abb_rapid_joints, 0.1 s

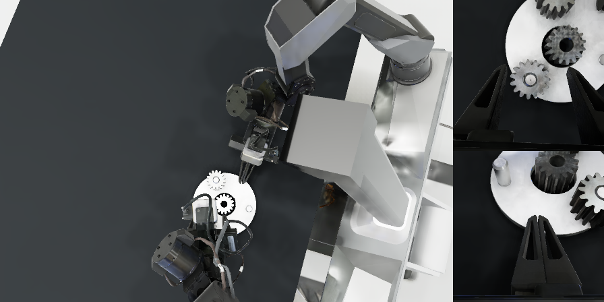R joints 44 114 -36 -53 27 -42, 241 30 18, 6 89 -45, 100 -6 1, 0. L joints -29 86 -42 -3 -12 43, 283 137 57, 20 -53 -83, -94 -35 0, 53. Camera 249 129 905, 5 -16 -99, -96 -29 0
T_ROB_R: MoveAbsJ [44.0,114.1,-36.1,-53.0,27.4,-41.6], vmax, fine, tool0;
T_ROB_R: g_MoveTo 0.0;
T_ROB_L: MoveAbsJ [-29.2,85.8,-41.9,-3.2,-12.0,42.9], vmax, fine, tool0;
T_ROB_L: g_MoveTo 52.6;

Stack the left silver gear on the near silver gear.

T_ROB_R: MoveAbsJ [44.2,114.1,-36.3,-51.8,26.6,-41.4], vmax, fine, tool0;
T_ROB_L: MoveAbsJ [-27.2,85.7,-37.8,-8.7,-12.4,41.2], vmax, fine, tool0;
T_ROB_L: g_MoveTo 53.7;
